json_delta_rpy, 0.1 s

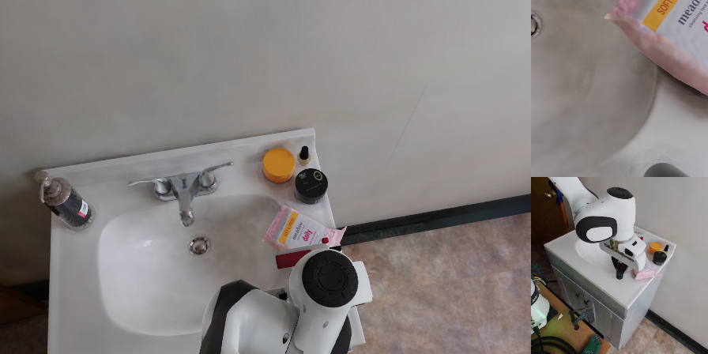R 328 -203 81, 13 0 -99, -4 -100 -1, 34. Camera 169 -103 949, 44 -9 -89, -22 -98 0

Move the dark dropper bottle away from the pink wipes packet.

{"arm": {"grip": 0.00}}
